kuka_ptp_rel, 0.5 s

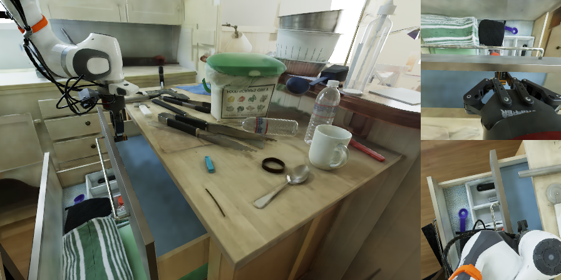R joints -13 15 21 -139 -12 151 33, 477 78 -62, -3 0 -100, 26 97 -1, 27. Camera 197 -636 312, 66 59 -48, 68 -73 4

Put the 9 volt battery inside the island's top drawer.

PTP_REL {A1 3.85, A2 7.04, A3 -4.73, A4 1.97, A5 -4.17, A6 4.86, A7 3.08}
GRIP(0.0)
